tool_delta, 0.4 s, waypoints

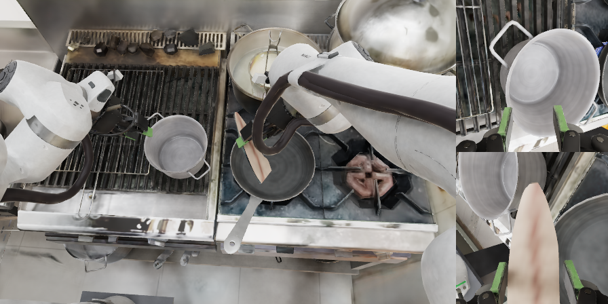R 29 736 381, -61 78 -12, 69 60 41, 56. L -255 735 409, 42 89 16, 91 -42 -7, 42. Camera 928, -3 90 43, 100 3 0

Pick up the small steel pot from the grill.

R484540503462484485499 L495477513526502504501
